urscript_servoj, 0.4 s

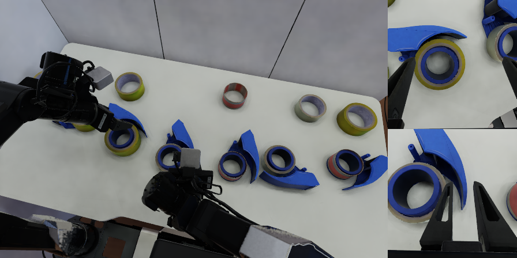R joints 72 121 -79 11 -49 46, 261 55 89, 83 13 -54, 15 -99 -1, 23. L joints -2 91 -78 49 -19 15, 307 269 162, 41 -34 -85, -41 -90 17, 96. Camera 77 8 690, 41 10 -91, 23 -97 0
servoj([1.2493, 2.1035, -1.3866, 0.1932, -0.8493, 0.7954]) # right
rq_move(194) # right
servoj([-0.0337, 1.5884, -1.3686, 0.8491, -0.3257, 0.2598]) # left
rq_move(2) # left

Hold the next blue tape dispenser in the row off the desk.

rq_move(196) # right
servoj([-0.0125, 1.5525, -1.3482, 0.8627, -0.4558, 0.5423]) # left
rq_move(1) # left
